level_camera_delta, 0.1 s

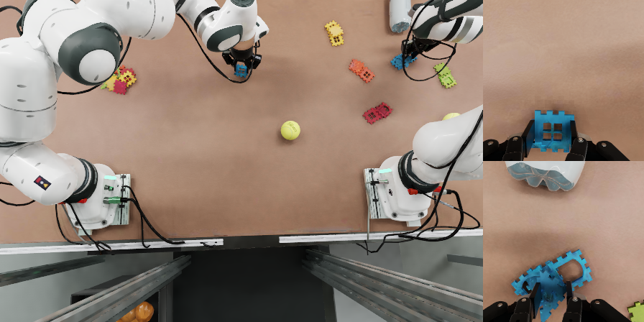R 638 1019 644, 0 100 -3, 99 0 12, 33. L 0 1019 588, 0 100 -2, 98 0 -20, 44. Camera 1052, 0 97 22, 100 0 0

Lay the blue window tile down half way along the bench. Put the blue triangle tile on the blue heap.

R503505516503498501467 L511517504502501500460
